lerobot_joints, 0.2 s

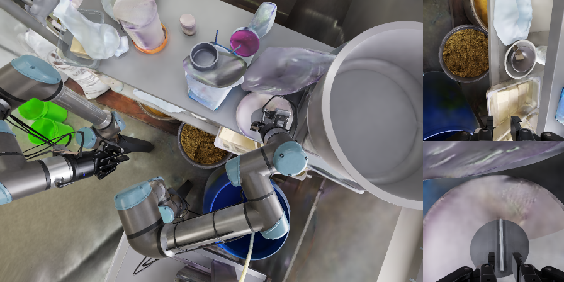R joints 67 -80 61 -87 -68 128, 654 -334 507, 38 24 -89, 53 -85 0, 25. L joints -10 -107 72 -60 -58 -23, 213 -55 590, 50 -18 -85, 85 29 44, 25. Camera 413 -270 1187, 6 6 -100, 70 -72 0
{"right_j1.pos": 66.6, "right_j2.pos": -79.6, "right_j3.pos": 61.1, "right_j4.pos": -87.3, "right_j5.pos": -68.0, "right_j6.pos": 127.8, "right_grip.pos": 28, "left_j1.pos": -10.4, "left_j2.pos": -107.3, "left_j3.pos": 71.8, "left_j4.pos": -60.4, "left_j5.pos": -58.4, "left_j6.pos": -22.7, "left_grip.pos": 29}

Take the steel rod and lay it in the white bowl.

{"right_j1.pos": 66.0, "right_j2.pos": -79.1, "right_j3.pos": 57.3, "right_j4.pos": -83.7, "right_j5.pos": -67.8, "right_j6.pos": 127.2, "right_grip.pos": 28, "left_j1.pos": -10.4, "left_j2.pos": -107.3, "left_j3.pos": 71.8, "left_j4.pos": -60.4, "left_j5.pos": -58.4, "left_j6.pos": -22.7, "left_grip.pos": 29}
